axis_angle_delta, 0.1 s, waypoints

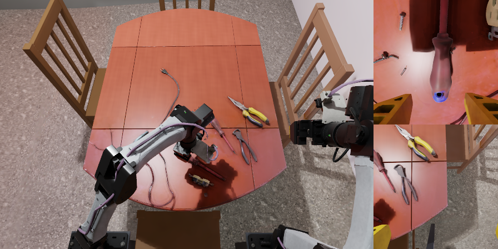R 279 -358 313, 52 -2 -86, 1 -100 2, 94. L 318 -3 75, 1 -1 -100, -87 49 -1, 48. Camera -8 -20 876, 48 3 -88, 1 -100 -3

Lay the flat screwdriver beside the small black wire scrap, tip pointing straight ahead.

left position: -0.3 -0.4 -0.4; rotation: 0.43 0.38 -0.82 2.3; gripper: 4.8
